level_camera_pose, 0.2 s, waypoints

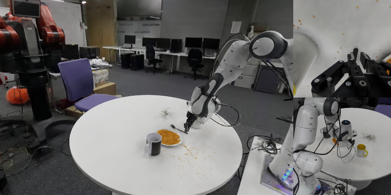R 303 631 950, -12 98 13, -65 2 -76, 20. Camera 659, 1 38 92, 100 -3 0
R576658487488598513435502424020

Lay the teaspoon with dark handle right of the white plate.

R576653487488599513435502424038
